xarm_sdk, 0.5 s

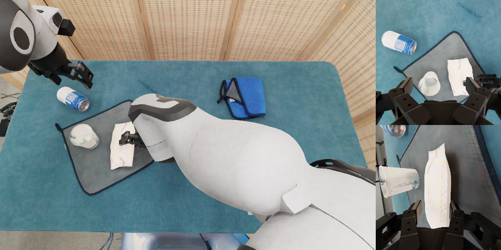R 489 188 53, -2 77 -64, 1 -64 -77, 42. L 602 299 272, 0 1 -100, -15 -99 -1, 85. Camera 286 -21 773, 36 -1 -93, 0 -100 1
right.set_servo_cartesian([489.2, 188.4, 53.0, -129.5, 0.1, 1.1])
right.set_gripper_position(423)
left.set_servo_cartesian([602.2, 299.5, 272.0, -179.7, -0.2, -8.7])
left.set_gripper_position(849)

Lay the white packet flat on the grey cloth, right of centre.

right.set_servo_cartesian([489.3, 167.5, 48.4, -139.7, 0.0, 1.5])
right.set_gripper_position(598)
left.set_servo_cartesian([602.2, 299.3, 271.9, -179.6, -0.2, -8.8])
left.set_gripper_position(850)
